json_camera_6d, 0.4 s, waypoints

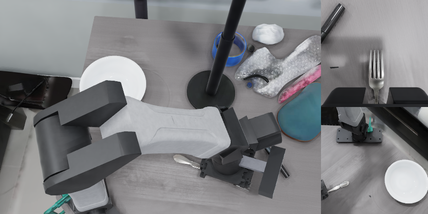R 111 139 788, 22 48 85, -38 84 -38, 4. Camera 791, 0 -40 -92
{"arm": {"position": [0.111, 0.139, 0.788], "rotation": [0.897, 0.239, -0.372, -0.383, 0.842, -0.381], "gripper": 0.004}}

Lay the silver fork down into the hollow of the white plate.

{"arm": {"position": [0.097, 0.116, 0.752], "rotation": [0.920, 0.199, -0.338, -0.331, 0.855, -0.399], "gripper": 0.000}}
